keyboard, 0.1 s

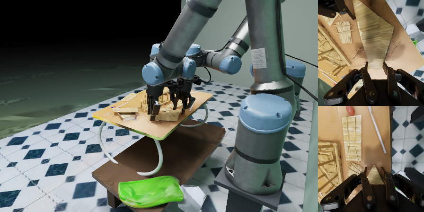R 98 425 959, -14 99 6, 76 15 -64, 46. L -38 417 877, -14 99 7, 27 11 -96, 49. Camera 441, 0 39 92, 100 0 0

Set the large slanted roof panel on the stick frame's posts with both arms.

R> x1 L> x40
